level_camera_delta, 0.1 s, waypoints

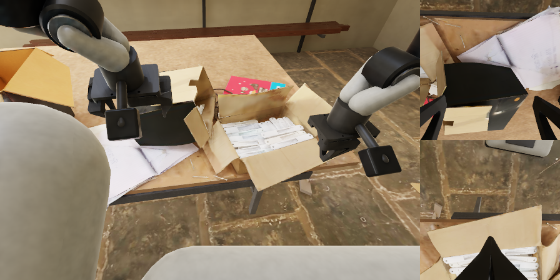R 242 336 283, 0 100 0, -99 0 -17, 0. L -137 256 324, -4 97 25, -99 0 -17, 89. Base. Camera 553, 0 71 70, 100 0 0

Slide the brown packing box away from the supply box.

R500500499499500499500 L500500499498500500500 B510489508
